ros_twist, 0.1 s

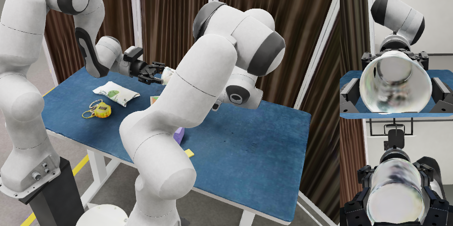R 509 -57 192, -7 100 -1, -100 -7 0, 58. L 504 3 194, 6 -100 -1, -100 -6 0, 81. Camera -407 -507 856, 68 36 -64, 48 -88 1

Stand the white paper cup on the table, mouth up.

right_twist: {linear: {x: 0.000, y: 0.000, z: 0.000}, angular: {x: 0.00, y: 0.00, z: 0.00}}
right_gripper: {position: 0.018}
left_twist: {linear: {x: -0.001, y: -0.005, z: 0.001}, angular: {x: 0.00, y: 0.00, z: 0.00}}
left_gripper: {position: 0.040}
